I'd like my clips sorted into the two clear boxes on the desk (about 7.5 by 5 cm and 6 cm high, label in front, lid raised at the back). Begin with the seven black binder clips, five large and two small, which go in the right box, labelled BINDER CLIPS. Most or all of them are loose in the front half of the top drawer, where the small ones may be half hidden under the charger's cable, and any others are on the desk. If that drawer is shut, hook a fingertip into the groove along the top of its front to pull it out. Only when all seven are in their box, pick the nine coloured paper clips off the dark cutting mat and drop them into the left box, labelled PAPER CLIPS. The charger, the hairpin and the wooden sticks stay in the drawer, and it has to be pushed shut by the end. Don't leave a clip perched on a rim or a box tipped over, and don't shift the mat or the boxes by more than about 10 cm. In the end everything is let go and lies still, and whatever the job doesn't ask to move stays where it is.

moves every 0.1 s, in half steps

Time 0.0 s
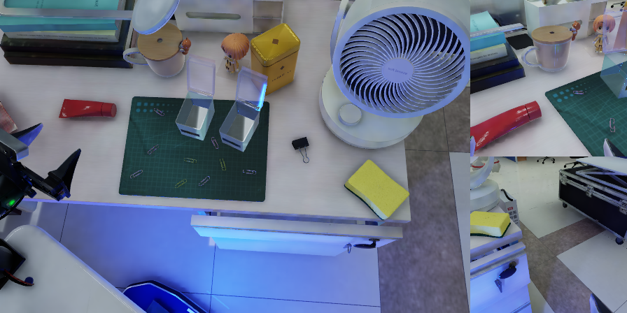C570 R547654227560524576577507437088 L418656317551524583585502447088

R501500502503500515500
R499500503506500530500
R498508526512500550482
R496524547515502565482
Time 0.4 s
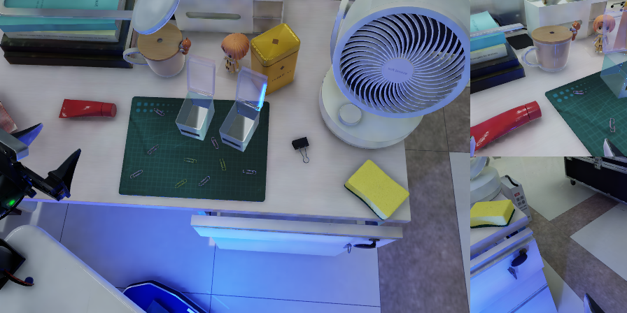C570 R547657228555535576574522436080 L418656317551524583585502447088

R497542570516504569467
R500544585519508567476
R503546593519512567474
R506544598519514567485
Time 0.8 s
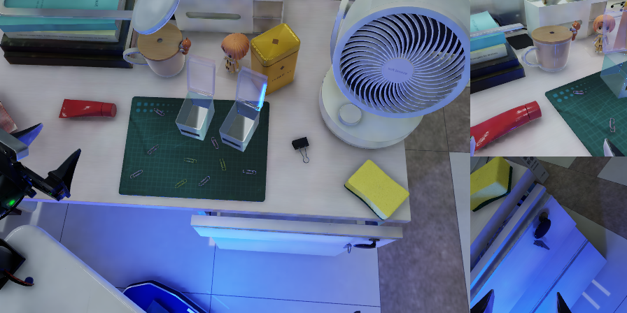C570 R545673243533557575547558434037 L418656317551524583585502447088

R504550601517516568490
R501556604513516569500
R501556594510516568500
R499556583507516568500
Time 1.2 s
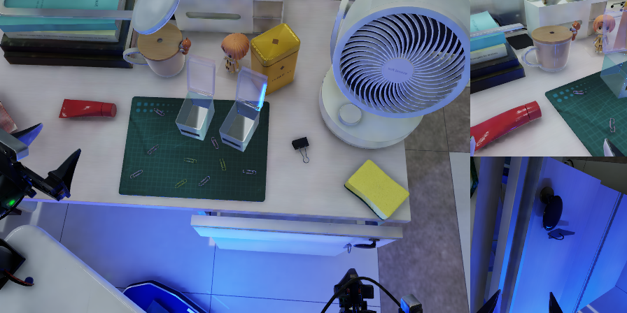C570 R546687261513565575509574434031 L418656317551524583585502447088

R499544559506510547500
R499530542504506527500
R501510523502502511500
R501498512
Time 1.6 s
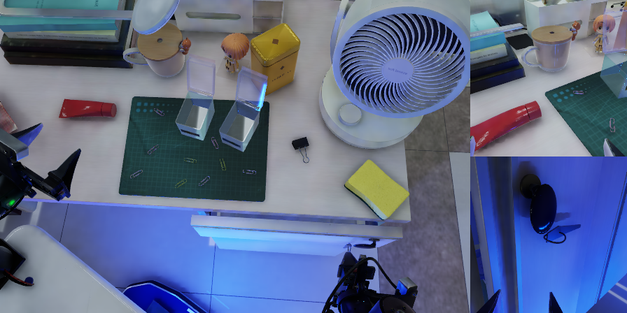C570 R546692267505566575494575434031 L418656317551524583585502447088

R499496506
R501498504
R499498503
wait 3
R502510518
R507522534
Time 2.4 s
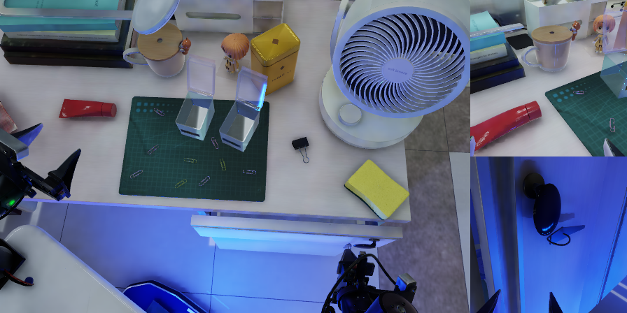C570 R546694269504566575494575435031 L418656317551524583585502447088

R507526539
R508526536
R507524532
R508522529
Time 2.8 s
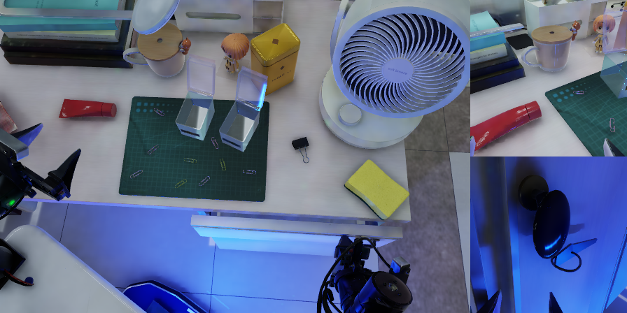C570 R546699276504566575494575435031 L418656317551524583585502447088

R507524517
R506524505
R504522499
R503526493
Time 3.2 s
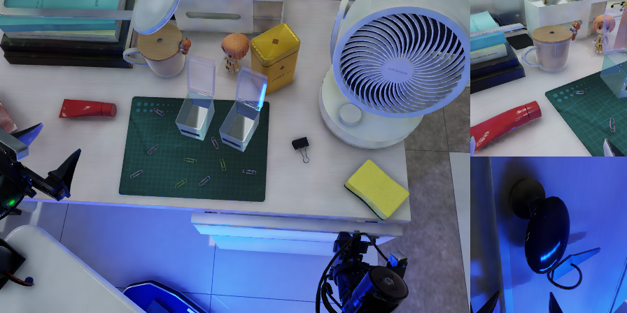C570 R546701279504563578495578437031 L418656317551524583585502447088

R501526470494504499500
R501526448491506501500
R495526426489504502500
R496526409487504502500
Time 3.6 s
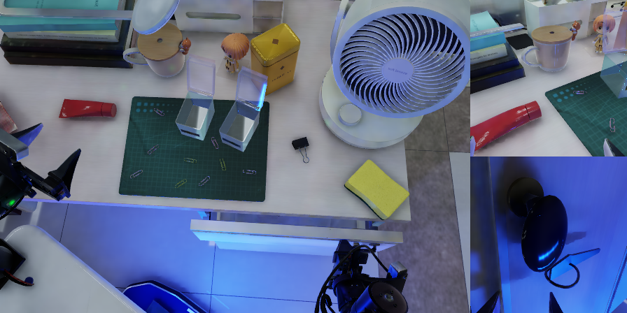C570 R546701275504561580496580440031 L418656317551524583585502447088

R494524392488504501500
R494526381488504501500
R493524376488504501500
R493526376487504502500
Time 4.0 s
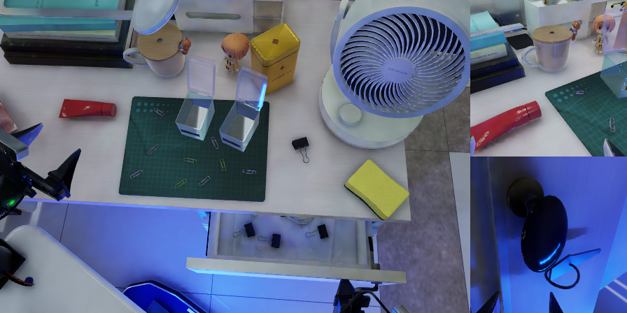C570 R545701257504560580496580440031 L418656317551524583585502447088

R494526381486504500500
R494524385486506500500
R495524394486506500500
R497524403486506500500
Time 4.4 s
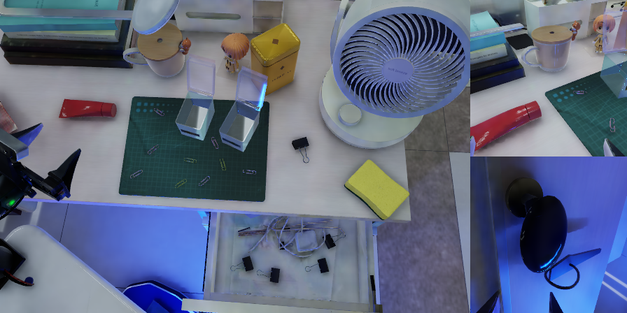C570 R543701236503559580495580441031 L418656317551524583585502447088

R496524409486506500500
R496524409486506500500
R497524407484504499500
R496524409484504499500
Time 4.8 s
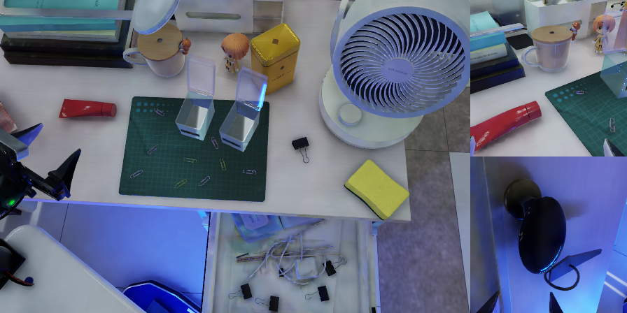C570 R542701223504559581494581442031 L418656317551524583585502447088

R491524416484502499500
R490522422483500500500
R491522438483496500500
R491522451483496500500
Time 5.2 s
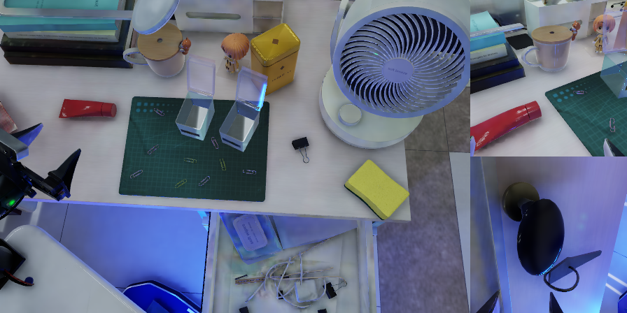C570 R542701211507558581492581442031 L418656317551524583585502447088

R493522468484496499500
R494522477486496500500
R496522483484496501500
R494520485482498502500
